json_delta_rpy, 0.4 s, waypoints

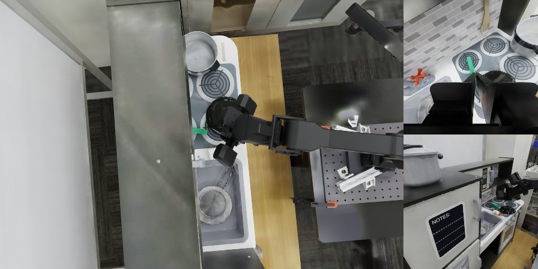R 508 -114 177, 68 -19 -70, -46 -87 -21, 1. Camera 551 -48 1002, 0 -6 -100, -100 7 0

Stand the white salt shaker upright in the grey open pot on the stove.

{"arm": {"position": {"x": -13.7, "y": 18.9, "z": -8.6}, "rotation": {"roll": 28.8, "pitch": 5.2, "yaw": -25.5}, "grip": 0.22}}
